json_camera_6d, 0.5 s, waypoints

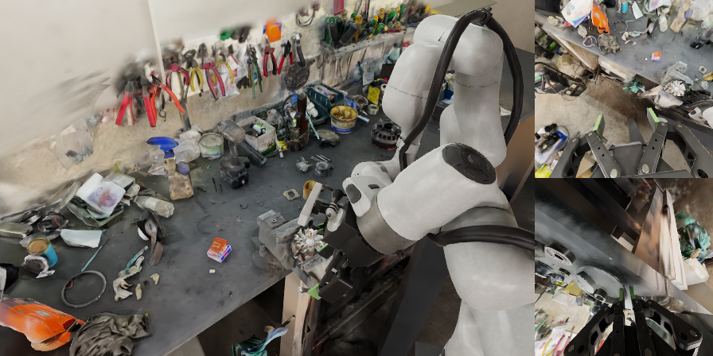R 179 166 1311, -47 30 83, -21 88 -43, 15. L 91 175 725, -47 57 68, 29 -62 73, 87. Camera 997, 1 -77 -64
{"right": {"position": [0.179, 0.166, 1.311], "rotation": [0.860, 0.374, 0.347, -0.210, 0.879, -0.428], "gripper": 0.015}, "left": {"position": [0.091, 0.175, 0.725], "rotation": [-0.835, -0.535, -0.129, 0.288, -0.625, 0.726], "gripper": 0.087}}

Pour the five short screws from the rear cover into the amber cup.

{"right": {"position": [0.191, 0.152, 1.295], "rotation": [0.865, 0.388, 0.317, -0.228, 0.868, -0.441], "gripper": 0.020}, "left": {"position": [0.091, 0.175, 0.725], "rotation": [-0.835, -0.535, -0.129, 0.288, -0.625, 0.726], "gripper": 0.088}}
